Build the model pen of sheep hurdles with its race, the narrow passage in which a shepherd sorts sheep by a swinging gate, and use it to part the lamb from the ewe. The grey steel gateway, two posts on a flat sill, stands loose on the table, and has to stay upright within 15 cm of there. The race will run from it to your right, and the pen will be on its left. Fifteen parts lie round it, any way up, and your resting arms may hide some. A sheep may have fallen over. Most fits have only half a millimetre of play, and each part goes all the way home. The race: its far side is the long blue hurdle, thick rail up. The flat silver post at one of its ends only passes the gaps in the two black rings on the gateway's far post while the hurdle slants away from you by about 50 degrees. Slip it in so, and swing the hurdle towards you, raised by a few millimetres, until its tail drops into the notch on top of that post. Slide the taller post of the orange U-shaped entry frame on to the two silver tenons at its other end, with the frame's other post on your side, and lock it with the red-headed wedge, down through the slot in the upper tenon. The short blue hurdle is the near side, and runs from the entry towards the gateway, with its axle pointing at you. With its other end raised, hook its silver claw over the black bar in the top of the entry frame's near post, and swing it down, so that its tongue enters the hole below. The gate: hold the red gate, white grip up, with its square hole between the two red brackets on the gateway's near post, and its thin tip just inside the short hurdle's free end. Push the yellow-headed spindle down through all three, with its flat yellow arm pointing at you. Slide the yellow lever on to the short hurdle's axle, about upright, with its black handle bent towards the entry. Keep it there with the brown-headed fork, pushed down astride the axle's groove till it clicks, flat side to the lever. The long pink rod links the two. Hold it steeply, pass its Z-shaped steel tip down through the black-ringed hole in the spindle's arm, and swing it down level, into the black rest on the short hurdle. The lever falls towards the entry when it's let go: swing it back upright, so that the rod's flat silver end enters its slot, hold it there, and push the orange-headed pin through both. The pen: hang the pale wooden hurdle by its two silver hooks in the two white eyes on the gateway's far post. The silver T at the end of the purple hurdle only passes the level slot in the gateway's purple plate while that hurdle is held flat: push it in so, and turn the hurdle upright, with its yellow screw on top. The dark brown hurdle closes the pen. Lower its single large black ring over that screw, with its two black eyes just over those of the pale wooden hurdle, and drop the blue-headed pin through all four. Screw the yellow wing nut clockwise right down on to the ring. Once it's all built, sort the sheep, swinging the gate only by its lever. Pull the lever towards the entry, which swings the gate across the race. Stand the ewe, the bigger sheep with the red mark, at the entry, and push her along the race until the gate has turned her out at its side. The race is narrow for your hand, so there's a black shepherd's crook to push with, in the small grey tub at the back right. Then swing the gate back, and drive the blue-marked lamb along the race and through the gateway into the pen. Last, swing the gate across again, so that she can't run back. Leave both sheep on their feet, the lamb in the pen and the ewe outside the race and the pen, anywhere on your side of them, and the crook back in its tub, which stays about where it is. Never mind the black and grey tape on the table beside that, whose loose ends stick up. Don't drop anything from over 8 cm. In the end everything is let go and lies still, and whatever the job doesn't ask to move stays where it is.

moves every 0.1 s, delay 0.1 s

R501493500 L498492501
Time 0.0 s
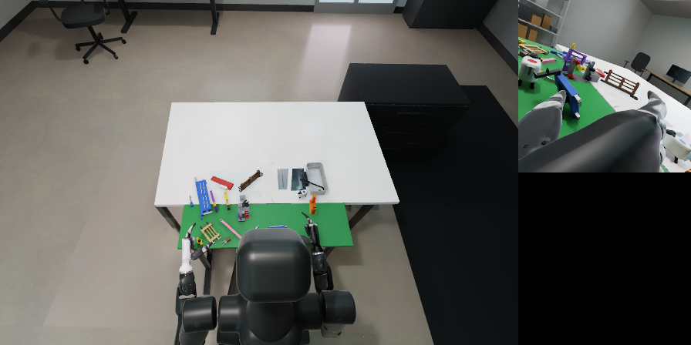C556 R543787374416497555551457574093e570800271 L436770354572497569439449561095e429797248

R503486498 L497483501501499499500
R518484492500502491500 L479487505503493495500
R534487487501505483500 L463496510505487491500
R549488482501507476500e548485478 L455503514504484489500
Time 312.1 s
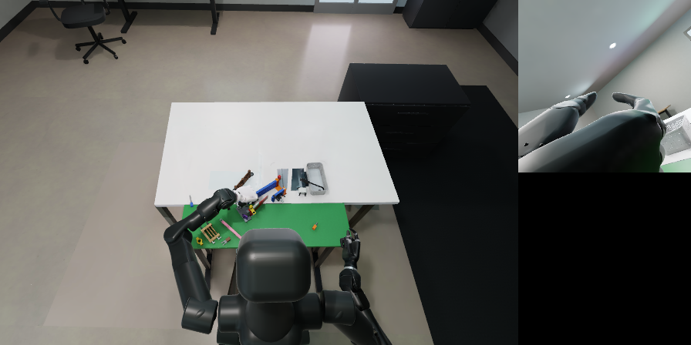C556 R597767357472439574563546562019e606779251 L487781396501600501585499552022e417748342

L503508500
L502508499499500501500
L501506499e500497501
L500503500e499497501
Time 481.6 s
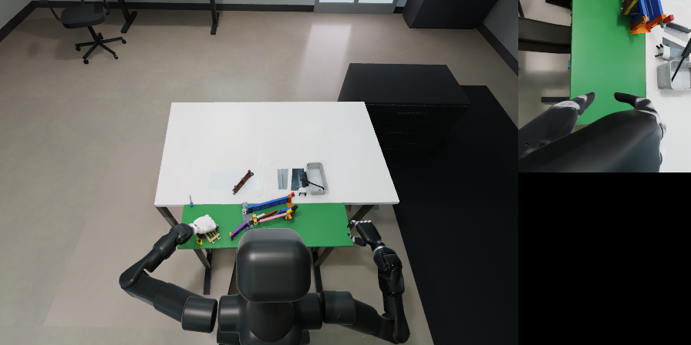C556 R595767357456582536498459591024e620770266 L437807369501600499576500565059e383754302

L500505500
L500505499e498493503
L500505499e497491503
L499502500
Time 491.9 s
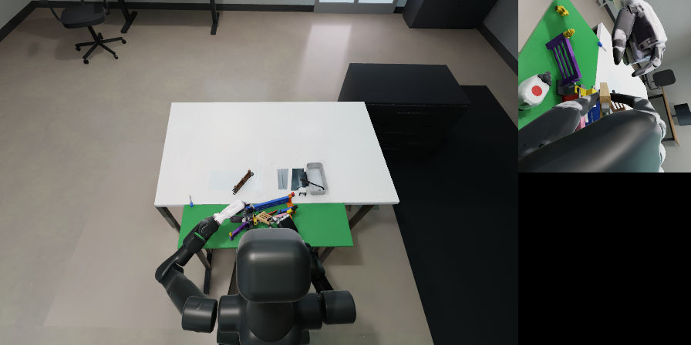C556 R507770368415531543498417556012e575799286 L491766376590542489533451581027e407777312

R504502502486497518494 L499511496495494490500
R504502502487497516494 L508509496497497495500
R504502502488497514494 L514506497
R503501502490498512494 L511503498
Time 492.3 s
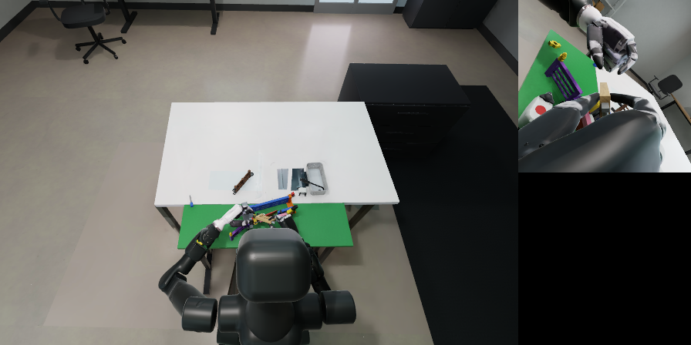C556 R509770368407516533513431571012e572799284 L491770374595532493522452585027e409783306

R503501502492499511494 L506501499
R502501501493499509494
R503501501493499508494
R502501501494499508494
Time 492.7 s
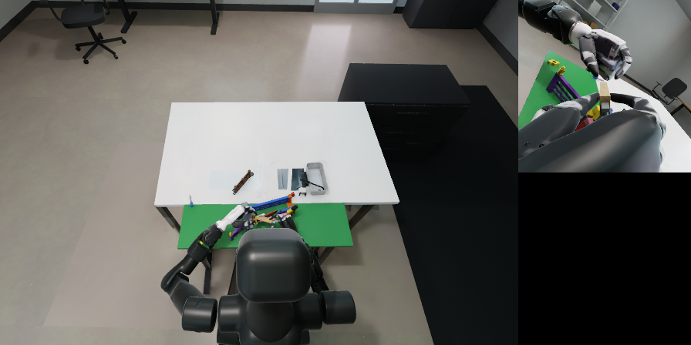C556 R510770369405507529520440578012e571800283 L493770374595531493522452585027e411784306

R502502501494499507494
R502502501494499506494
R502501501495499506494
R502500501497500504494
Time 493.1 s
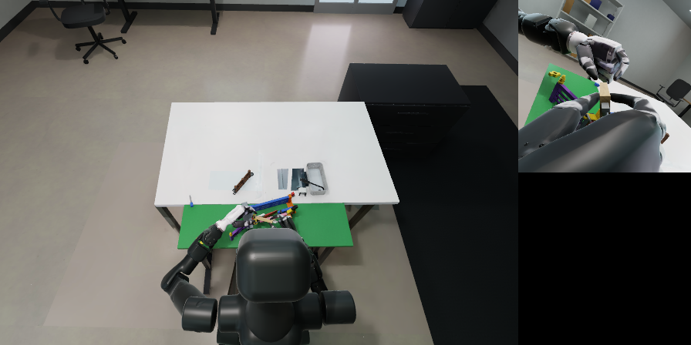C556 R510770369404499527523450583012e569800283 L493770374595531494522451585027e411784306

hold
hold
hold
L503501499
L506502499
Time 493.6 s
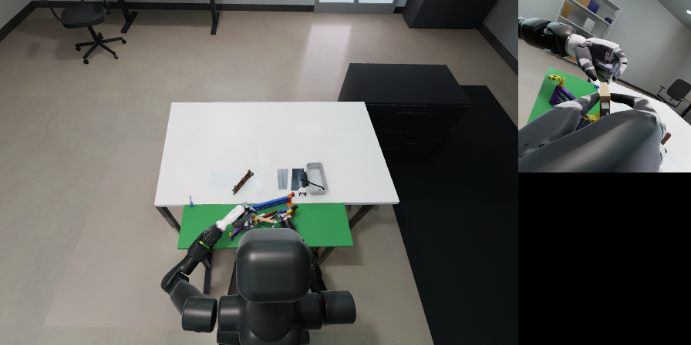C556 R511770369404498527524452584012e569800282 L493770374595531494522451585027e411784306

L507502498
L507502498
L507502498
L506501498
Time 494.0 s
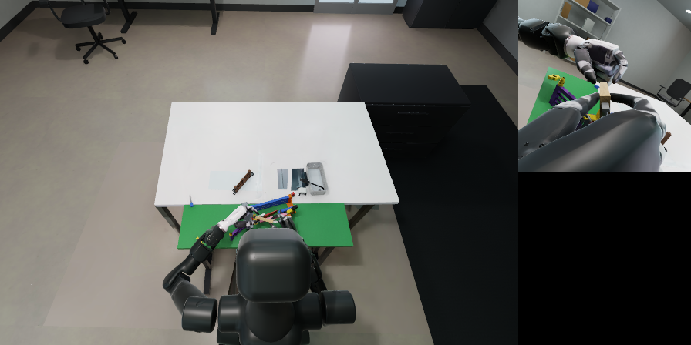C556 R511770369404498527525452584012e569800282 L495771374595532494522451585027e413785306

L506501498
L506502499
L506502499
L507502499500499500500
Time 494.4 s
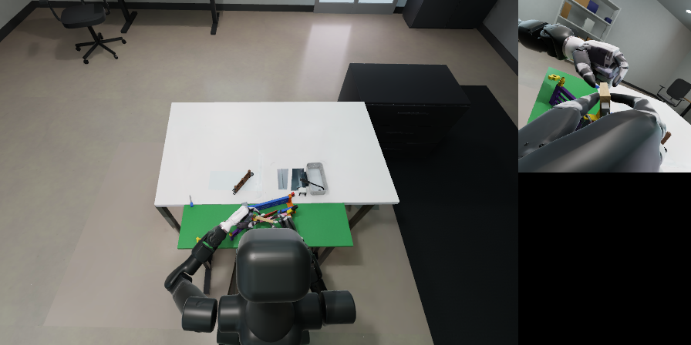C556 R511770369404498527525452584012e569800282 L497772373595531494522451585027e414786306

L507502499
L507502498
L504501498499500499474
L501501499499500499474
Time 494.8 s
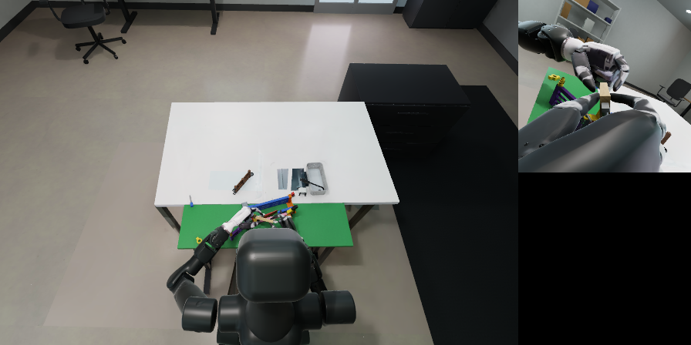C556 R511770369404498527525452584012e569800282 L500772373595532495521451585019e416787307

L500501499500500500494
L499500500500500500494
L499500500500500500494
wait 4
R499500500500500500520
R499500500500500500520
R500500500500500500511
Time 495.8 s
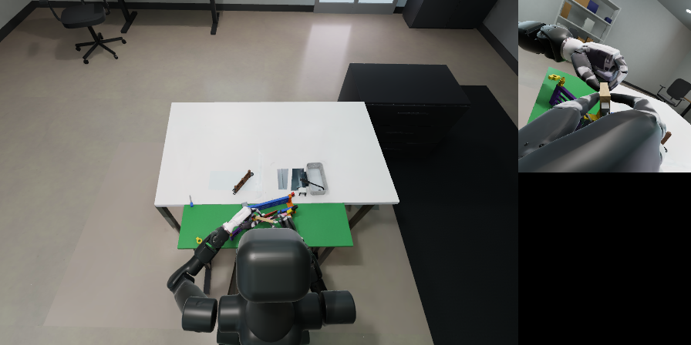C556 R511770369404498527525452584012e569800282 L500773373595531495521451585011e416787306

hold
hold
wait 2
R508501498
R514501496
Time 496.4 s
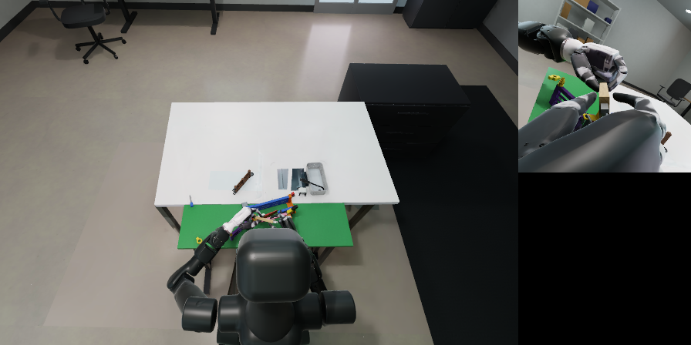C556 R511770369404497527525452584020e569800282 L500773373595531495521452585011e416787306

R516502495
R511502496
R509501496
R508500497
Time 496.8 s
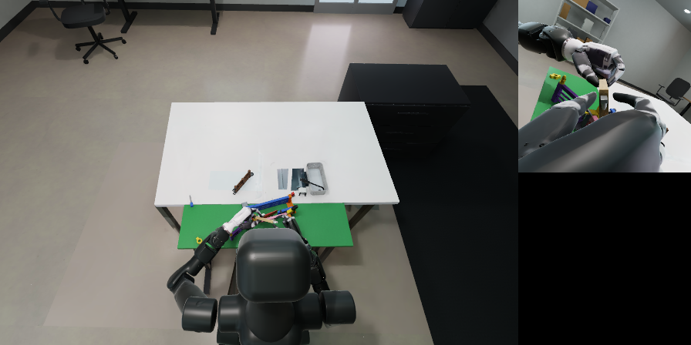C556 R515770368404497527525453584020e572800280 L500773373595531495521452585011e416787306

R509500497
R508501497
R508501497
R508501497
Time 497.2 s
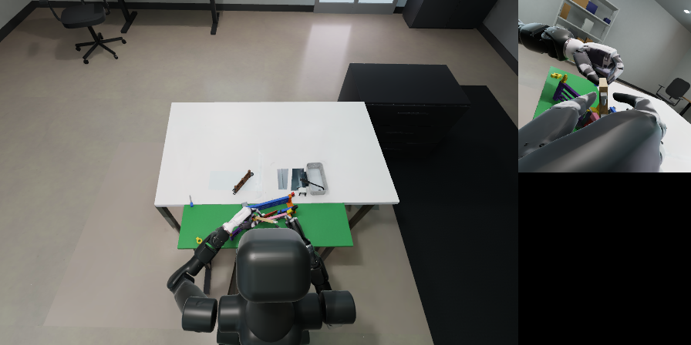C556 R518770367404497527525453584020e574799279 L500773373595531495521452585011e416787306

R506501498
R504501498
R501500499
hold
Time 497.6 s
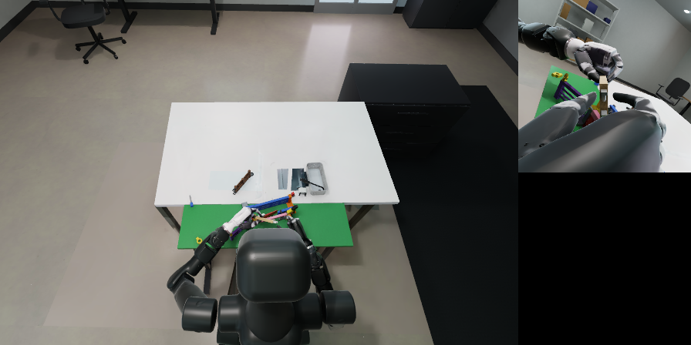C556 R520770367404497527525453584020e576799278 L500773373595531495521452585011e416787306

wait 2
R511500498501502496500 L493491504498500501494
R521500497502504492500 L486481508496499502494
R538500495502508487500 L473474516494497504494
R549501494502511483500 L465472520493497505494
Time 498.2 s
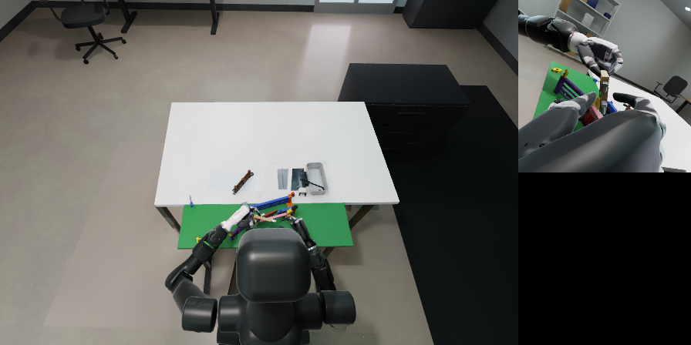C556 R524769366404500529525450583020e578798277 L498771374595532494521456587011e415786307

R559500492503513481500 L454483528491495508494
R563500491504514480500 L446492533489494509494
R564500490503514479500 L443505535488494509494
R563500489503513479500 L443513534488494509494e472464508
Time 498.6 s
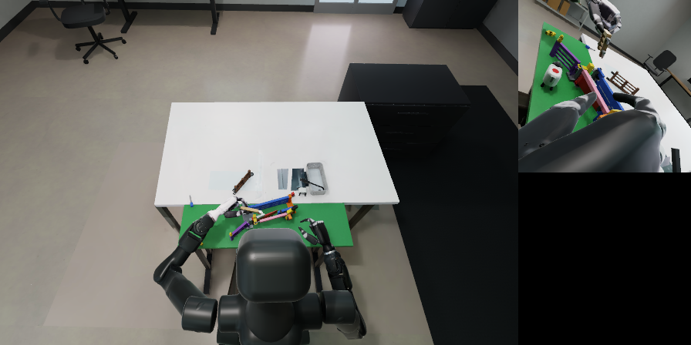C556 R547768363414522546525439575020e593792268 L481766384592539492520473594011e404774313

R563500489503513479500 L448525530488494508494e478470506
R564501490503513479500 L451533528490495509494
R563501489502513480500 L461538523491496507494
R563501489502514480500 L470539518492497505494
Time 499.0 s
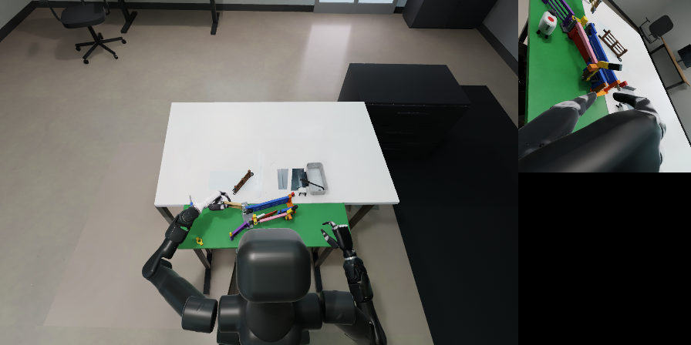C556 R571767360432539562521429567020e605783258 L461776394588547492514491599011e397765315

R554502491502512482500 L482536512494498504494
R545502492501510485500 L492533508496498503494
R534501494501507489500 L504523503
R527501495501505491500 L513514499
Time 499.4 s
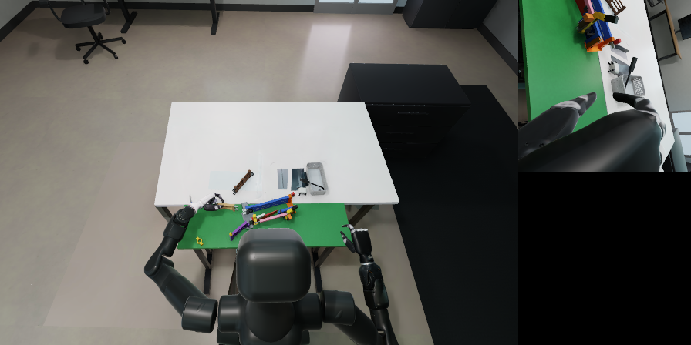C556 R590767358452549573514423562020e610776251 L453789399586551491511499599011e399766316

R515502497500503495500 L511507498
R506501499 L505504499
R501501500 L501502500
R501501500
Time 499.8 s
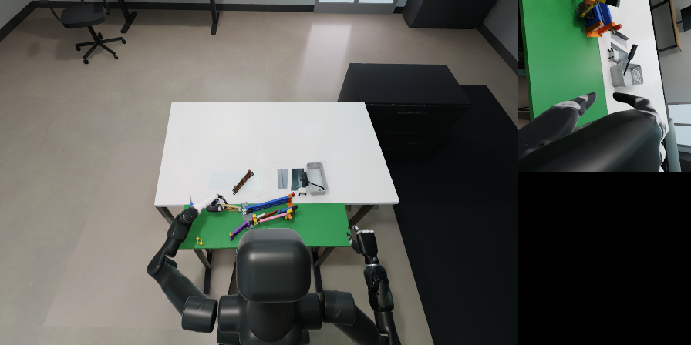C556 R595767357457551574512422561020e611773249 L457792399586550490512499599011e401767317

hold
L503502499
L506502499500499500494
L505502499
L503502499
hold
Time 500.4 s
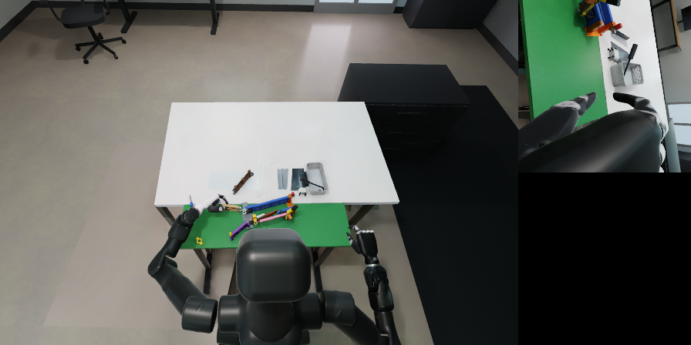C556 R595767357458552574512422561020e611773249 L458792399586550491511499599011e401768317

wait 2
L502501499
L504500499
L506500499
L506500499
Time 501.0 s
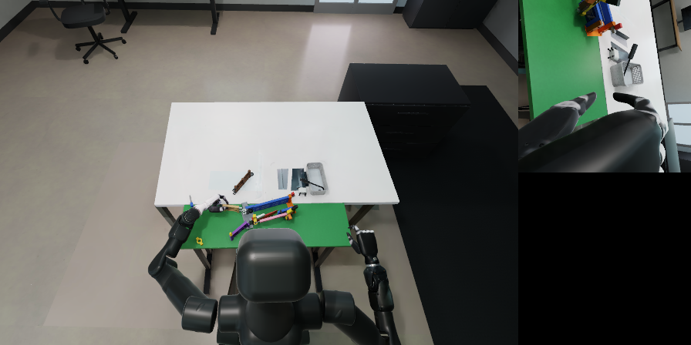C556 R595767357458552574512422561020e611773249 L459792399586550491511499599011e401768317

L506500499
L506500499
L506500499
L506500499
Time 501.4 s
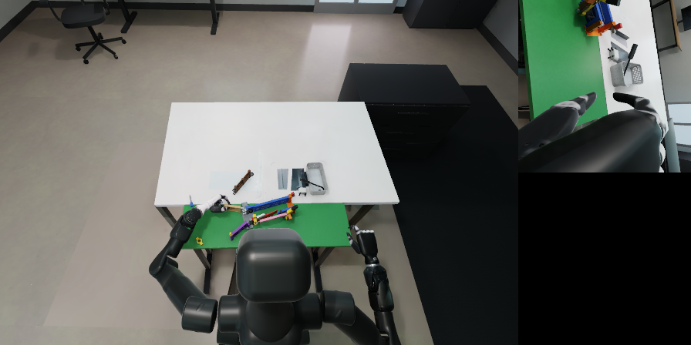C556 R595767357458552574512422561020e611773249 L461792398586550491511499599011e402769317

L503500499
Le497496501
Le497496501
hold
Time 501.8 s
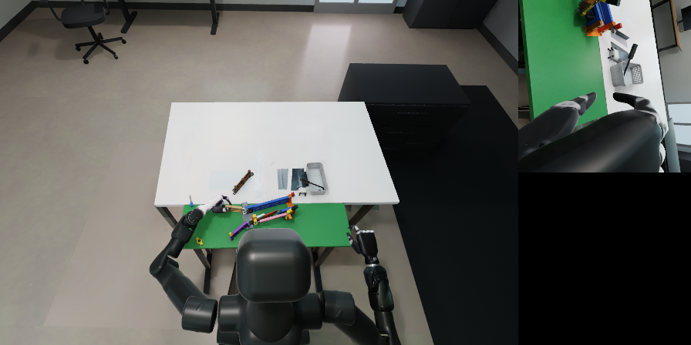C556 R595767357458552574512422561020e611773249 L462793398586550491511499599011e402769317

L500498500
hold
hold
hold
hold
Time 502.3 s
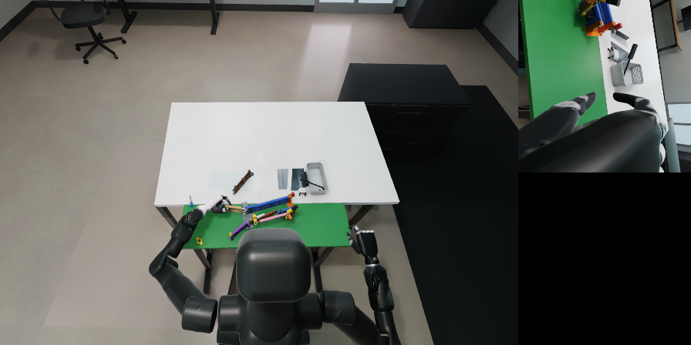C556 R595767357458552574512422561020e611773249 L462793398586550491511499599011e402768317

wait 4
L500500501
L500502501
L499504501
L500505500
L500505500
L500505500
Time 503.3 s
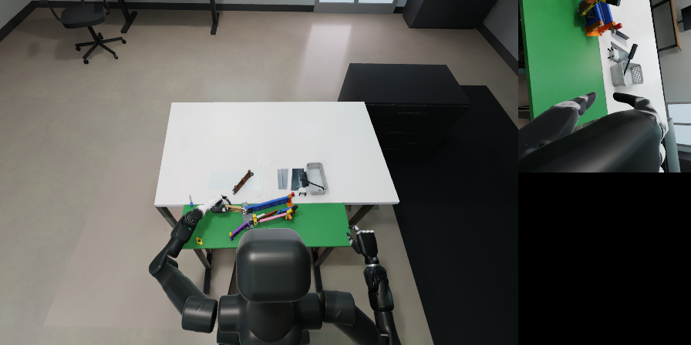C556 R595767357458552574512422561020e611773249 L462793398586550491511499599011e402768317

L500505500
L500505500
L501505499e498497501
L500505499e498497501
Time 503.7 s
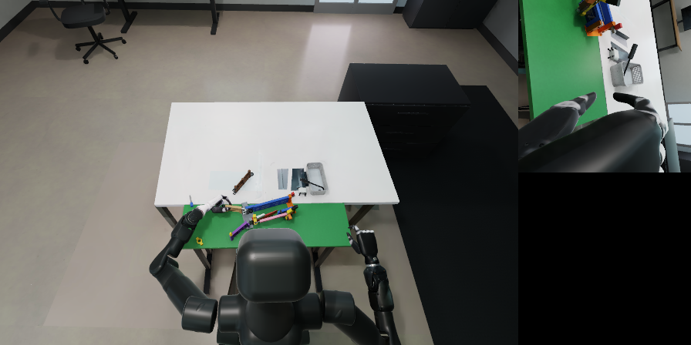C556 R595767357458552574512422561021e611773249 L462794398586550491511499599011e402768317

L499504499
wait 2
L500502500
hold
L500503500
L500505500
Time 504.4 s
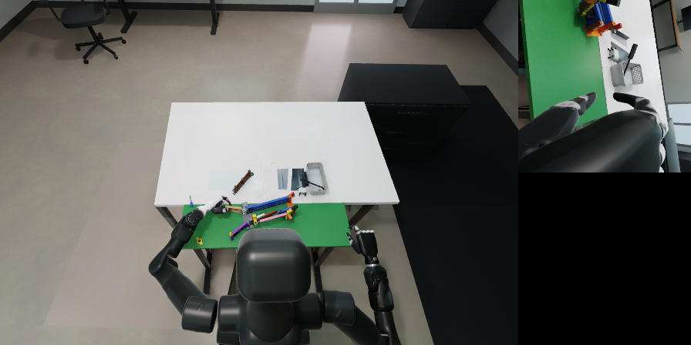C556 R595767357458552574512422561021e611773249 L462795398586550491511499599011e402768318

L500505500
L501505500
L501504500
L500504500
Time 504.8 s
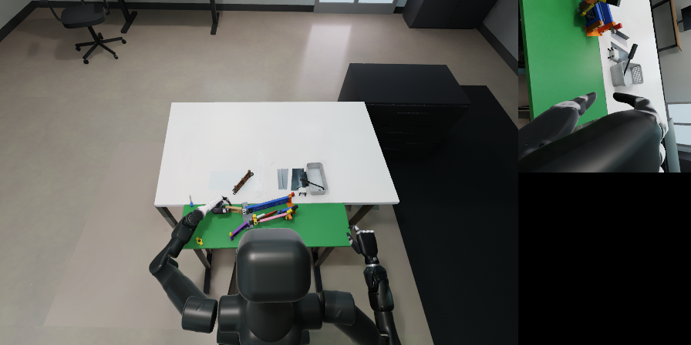C556 R595767357458552574512422561021e611773249 L462796398586550491511499599011e402768318

L500503500
L500502500
L500502500
L500502500
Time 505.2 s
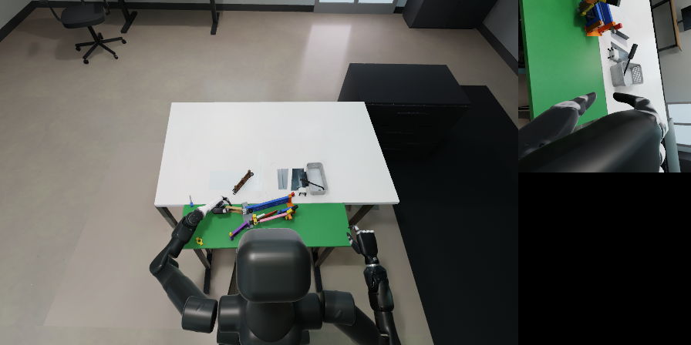C556 R595767357458552574512422561021e611773249 L462796398586550491511499599011e402768318

L500502500
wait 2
L501499500
L500497500499499500494
L500497500
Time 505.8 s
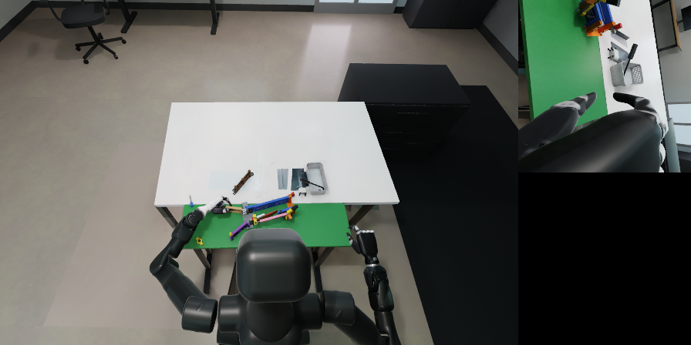C556 R595767357458552574512422561021e611773249 L462796398586550491512498599011e402768318

L500498500
hold
hold
L499498501
hold
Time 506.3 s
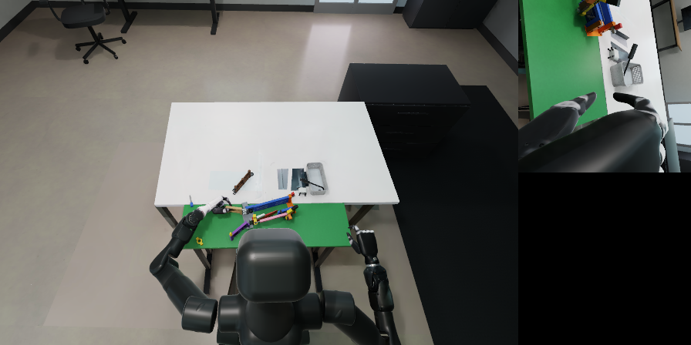C556 R595767357458552574512422561021e611773249 L462796398586550491511499599011e402768318

L499499500500499500519
L499499500500499500519
L500499500500500500511
hold
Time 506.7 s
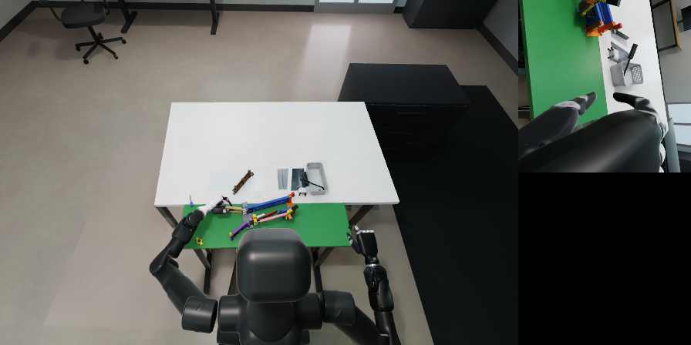C556 R595767357458552574512422561021e611773249 L462796398586551492510500600017e402768318

hold
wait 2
L495493500
L491487501
L487483502
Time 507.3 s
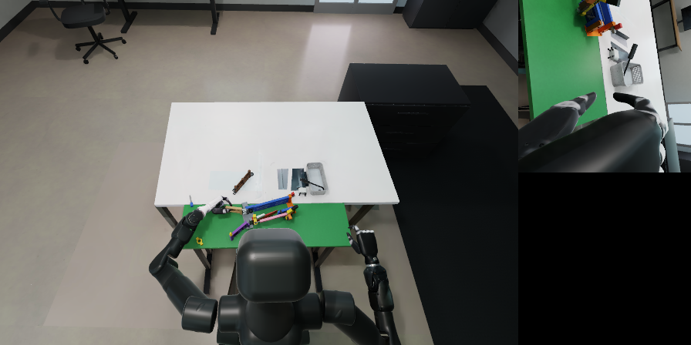C556 R595767357458552574512422561021e611773249 L462796398586550491510500600019e402768317

L487480503
L491486503
L496493502
L499498501
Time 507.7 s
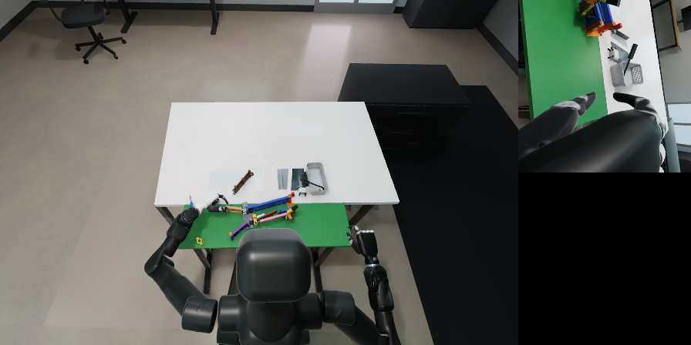C556 R595767357458552574512422561021e611773249 L457791398586551491510500600019e399765317

hold
hold
L502499504500496500500
L503500509500491501500
L504499511500488501500
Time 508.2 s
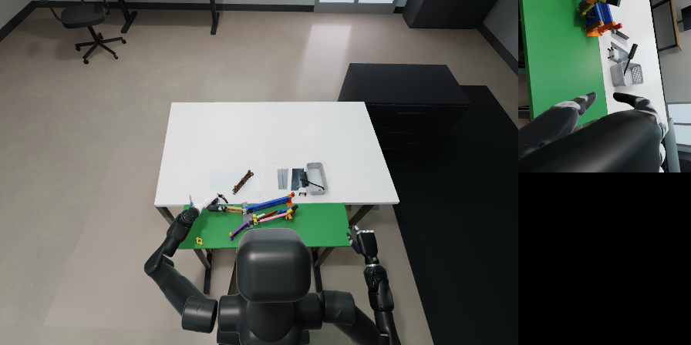C556 R595767357458552574512422561021e611773249 L457790399586551493508501600019e399764317

L505500511500487501500
L506501512500485501500
L506501513499484502500e493473515
L507501511499487502500e490460522
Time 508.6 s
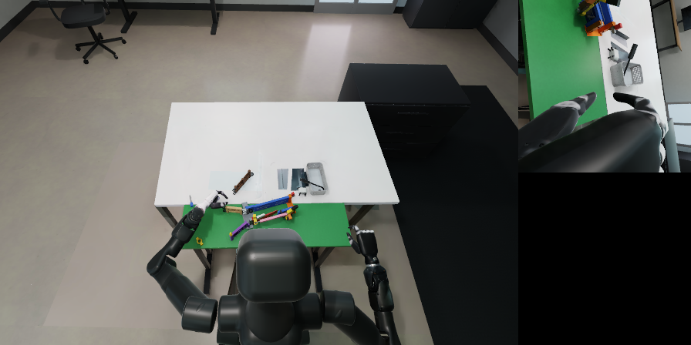C556 R595767357458552574512422561021e611773249 L458790405585551513484502599019e400765318

L501495514501489506500
L500489519502486505500
L505492519501484504500e510468529
L508494519501483505500
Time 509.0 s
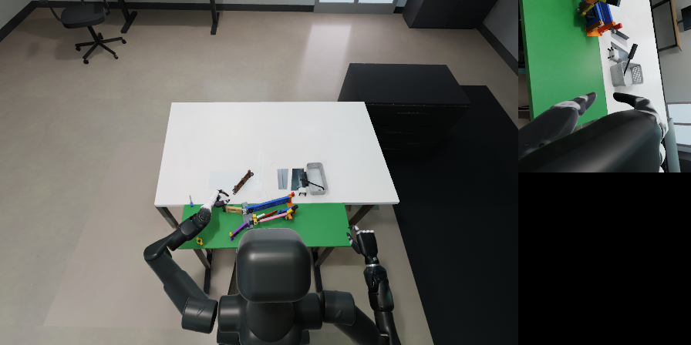C556 R595767357458552574512422561021e611773249 L458792410579554529462504593019e400753327

L509491523502482505500
L513490524501481504500
L515494523500480504500e539487532
L514493521501483504500
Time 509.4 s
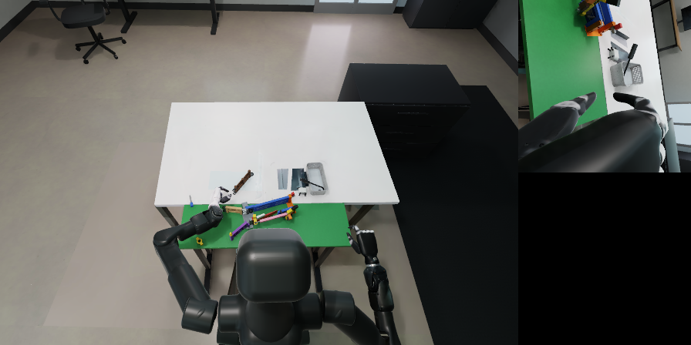C556 R595767357458552574512422561021e611773249 L459791417564559550437503577019e408747337

L516492517502487502500
L512496512501491501500
L508499510499496500500e516498509
L503499506
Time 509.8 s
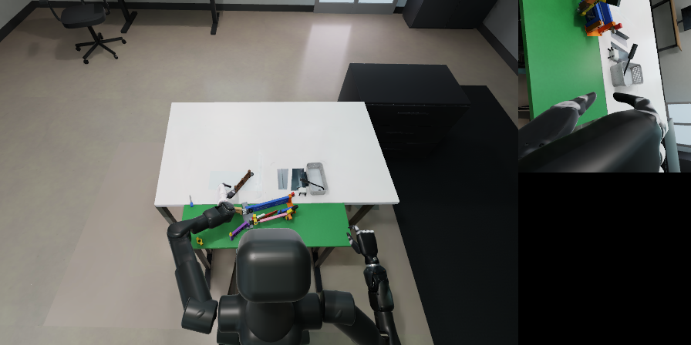C556 R595767357458552574512422561021e611773249 L463790423553560559425502566019e419746344

L501497504
hold
hold
hold
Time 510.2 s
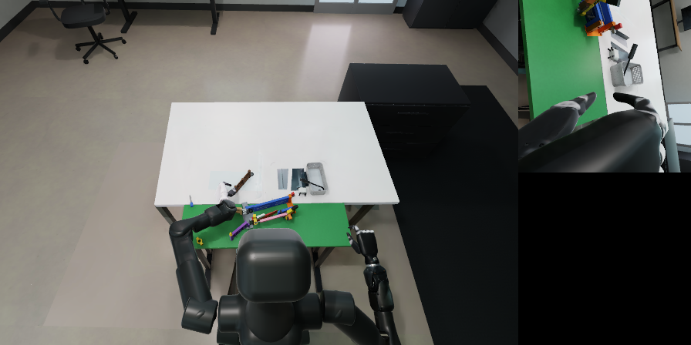C556 R595767357458552574512422561021e611773249 L463789425553560560424502565019e420745345

hold
L501503501
L502506502500499500500
L503507503
L503505502e508491506
L503505502501499500500e509488508
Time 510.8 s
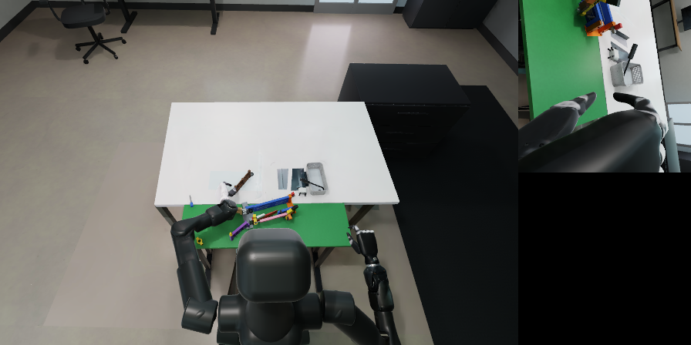C556 R595767357458552574512422561021e611773249 L463791425552561560423502564019e422746345

L503502505501499502500
L505500506502499501500
L505504504501499500500
L504507503500498500500e513493506
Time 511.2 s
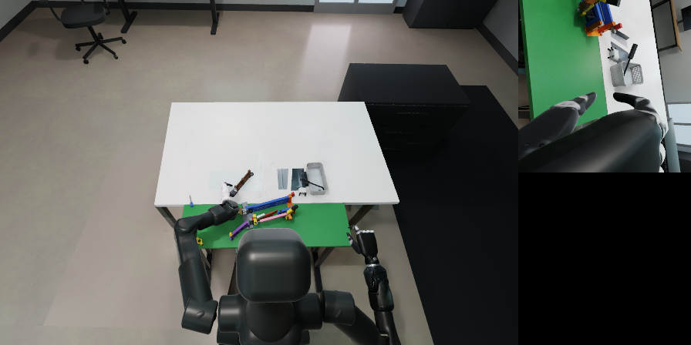C556 R595767357458552574512422561021e611773249 L464793426550561561422501563019e425743347

L503507504e514490507
L505503505501500502500
L506500507502499501500
L505504504
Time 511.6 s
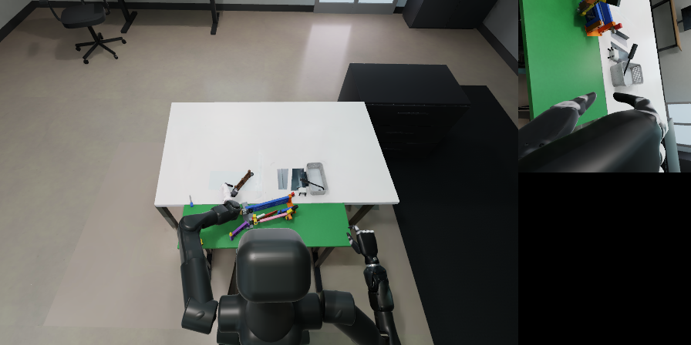C556 R595767357458552574512422561021e611773249 L464796428548562563421500561019e429742349

L505507503500499500500e514495505
L504508503e515493506
L505504505501499501500
L505498505502499500478
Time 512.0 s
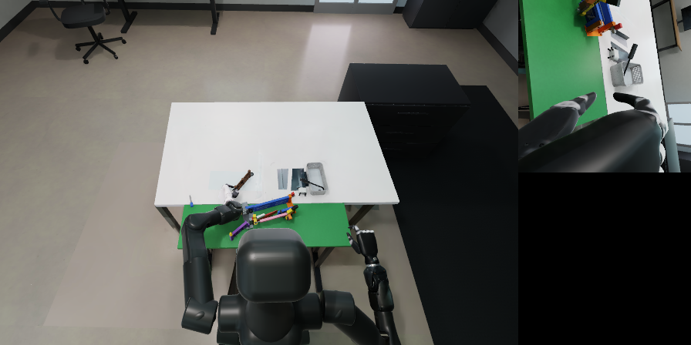C556 R595767357458552574512422561021e611773249 L465800428546562563419500559019e433741351

L504500501501500500478
L501500500500500500494
L500500500500500500494
L501500500500500500494
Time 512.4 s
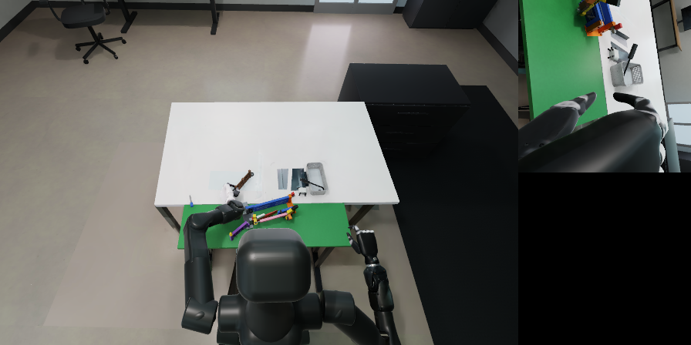C556 R595767357458552574512422561021e611773249 L467799430546561564419500558011e435741351

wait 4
R492500501499498505500 L500492499
R483499502497496509500 L500484499
R472499504496494514500 L503474495502504498494
R465496506496492517500 L503468492504507495494e480471501
R458496507495490521500 L506464484506512491494e470469497
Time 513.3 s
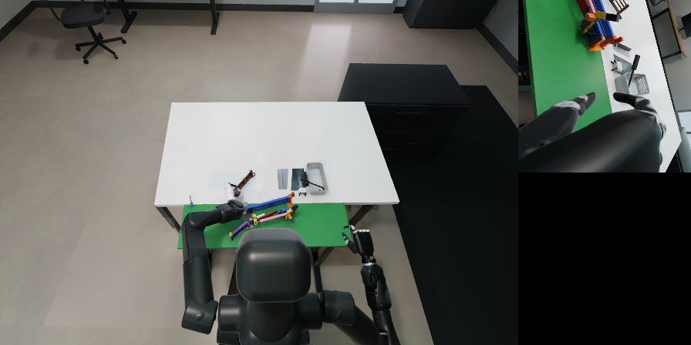C556 R589768357447549569519427566021e611775251 L469794427550560563421501561011e432737351

R454494508495490523500 L509460478507516489494
R451494508495489524500 L511462471508519487494
R450493508496489525500 L510467468508519486494
R450494509495489525500 L509473466507519485494
